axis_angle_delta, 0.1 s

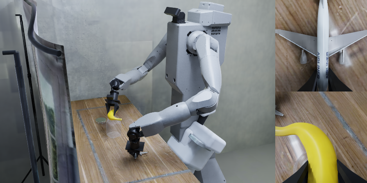R 603 58 163, 33 56 -76, 86 -50 1, 39. L 541 378 20, -17 -30 -94, -86 51 -1, 15. Camera 1013 1698 936, -32 -88 -34, -94 34 0

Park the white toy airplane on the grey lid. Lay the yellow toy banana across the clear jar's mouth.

right position: -0.2 0.0 -1.1; rotation: -0.84 0.55 0.07 0.6; gripper: 2.4
left position: 0.0 0.0 0.0; rotation: -0.40 0.76 -0.52 0.1; gripper: 0.4
